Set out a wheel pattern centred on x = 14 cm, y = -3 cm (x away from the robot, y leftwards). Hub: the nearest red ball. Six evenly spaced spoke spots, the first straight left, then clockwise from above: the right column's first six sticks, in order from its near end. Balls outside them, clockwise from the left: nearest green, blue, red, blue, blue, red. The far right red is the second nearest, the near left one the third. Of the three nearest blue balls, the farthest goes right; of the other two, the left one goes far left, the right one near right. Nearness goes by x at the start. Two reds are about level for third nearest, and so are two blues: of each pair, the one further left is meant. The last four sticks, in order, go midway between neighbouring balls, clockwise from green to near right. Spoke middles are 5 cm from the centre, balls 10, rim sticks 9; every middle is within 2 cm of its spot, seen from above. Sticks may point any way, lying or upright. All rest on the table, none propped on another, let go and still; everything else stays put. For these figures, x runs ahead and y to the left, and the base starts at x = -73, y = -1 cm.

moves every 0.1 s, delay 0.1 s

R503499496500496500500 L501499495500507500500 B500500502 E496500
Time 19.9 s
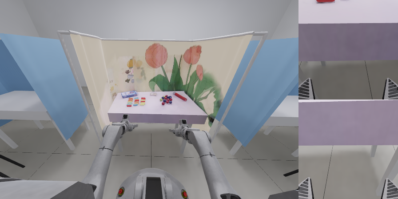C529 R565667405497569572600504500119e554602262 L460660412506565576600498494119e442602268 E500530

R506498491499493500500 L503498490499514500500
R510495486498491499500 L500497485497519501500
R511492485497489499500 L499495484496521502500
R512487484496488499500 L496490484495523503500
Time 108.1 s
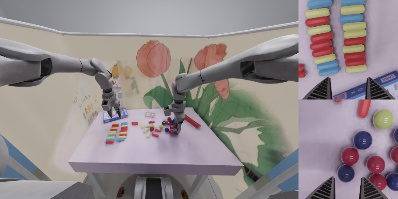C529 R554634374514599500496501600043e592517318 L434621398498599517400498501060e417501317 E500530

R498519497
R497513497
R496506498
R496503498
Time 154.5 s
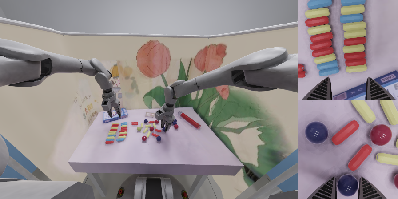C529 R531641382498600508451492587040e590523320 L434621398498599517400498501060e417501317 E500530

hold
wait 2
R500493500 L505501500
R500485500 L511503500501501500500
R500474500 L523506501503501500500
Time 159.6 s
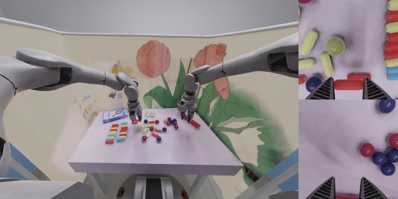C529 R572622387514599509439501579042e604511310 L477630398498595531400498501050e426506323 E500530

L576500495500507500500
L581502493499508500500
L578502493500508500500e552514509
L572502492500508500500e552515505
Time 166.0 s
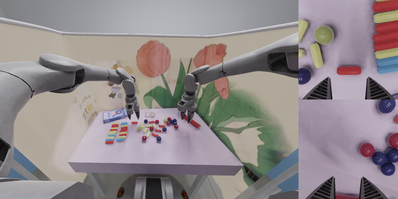C529 R572622387514599509439501579042e604511310 L469630404498598520400498498060e433510326 E500530

L500510501
L499520501
L501526500
L501526500
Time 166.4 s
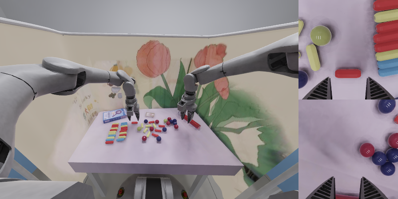C529 R572622387514599509439501579042e604511310 L468635404498598520400498498060e434512326 E500530

L502520500
L502513501
L501506501
L501502501
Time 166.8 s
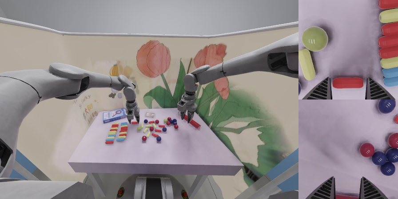C529 R572622387514599509439501579042e604511310 L468642404498598520400498498060e435516327 E500530

L501500502
L501500501
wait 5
L501500500499500500495
L501500500499500500495
L502500499499500500491
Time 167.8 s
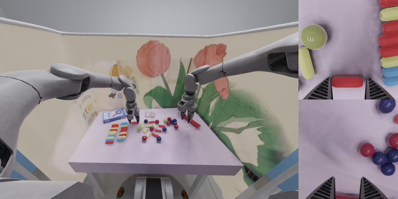C529 R572622387514599509439501579042e604511310 L468642404497598520400498498056e436517327 E500530

L501500499500500499491
L501500499500500500491
L500500500500500500491
L500500500500500500495
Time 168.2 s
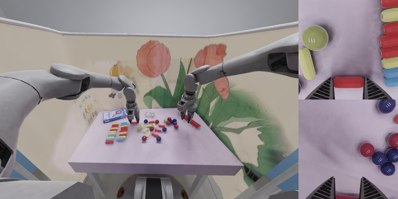C529 R572622387514599509439501579042e604511310 L469642404498598520400498498050e435517327 E500530

L500500500499500500495
L500493500500500500495
L501487499500500500506
L502476501
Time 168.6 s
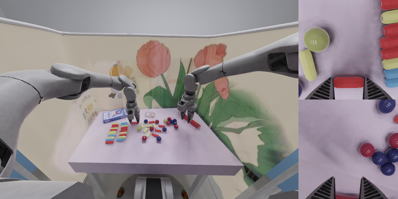C529 R572622387514599509439501579042e604511310 L469641403498598519400498498050e436516327 E500530

L505470500501501500500
L518474492501505500500
L530480486500507500500
L544488480500510500500
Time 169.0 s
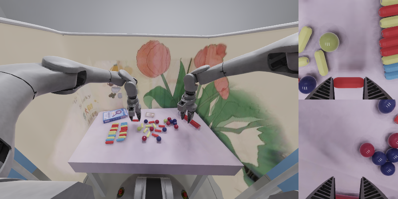C529 R572622387514599509439501579042e604511310 L474632400499598519400498502050e434511326 E500530

L552494476501512500500
L560497471501513500500
L563497470501514500500
L563497470500514500500e522503504
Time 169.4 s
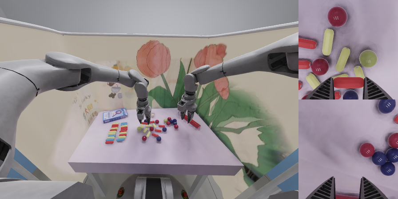C529 R572622387514599509439501579042e604511310 L495630388502598519402498519050e438508326 E500530

L561498470500514500500e525505504
L552503470500513500500
L547502474500511500500
L534504484501508501500
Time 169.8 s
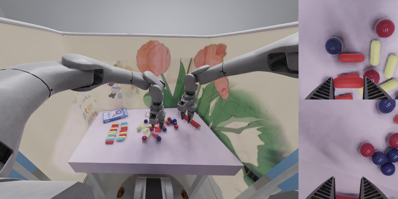C529 R572622387514599509439501579042e604511310 L518630376506598518407499537050e448509327 E500530

L523506490501505501500
L510514497
L503521501
L500523501
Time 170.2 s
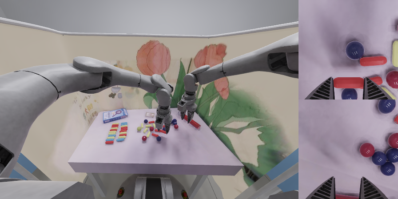C529 R572622387514599509439501579042e604511310 L526634371507598518410498543050e454512327 E500530

L501521501
L501515502
L500510502
L500505503
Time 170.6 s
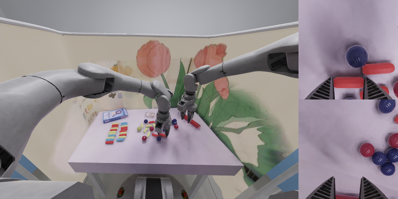C529 R572622387514599509439501579042e604511310 L526641371507598518410498543050e455516328 E500530

L500502503
L500500503
L500500503
L500500503
hold
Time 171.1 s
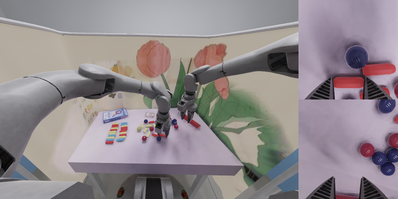C529 R572622387514599509439501579042e604511310 L526642371507598518410498543050e456516328 E500530

hold
hold
hold
L500500500500500500514
L500500500500500500510
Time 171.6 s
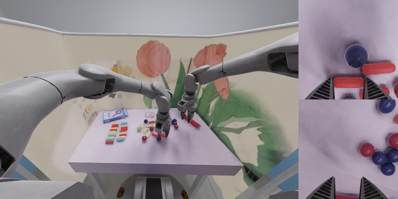C529 R572622387514599509439501579042e604511310 L526642372507598518410498543053e456516328 E500530

L500500500500500500505
hold
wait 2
L500493500
L500485500
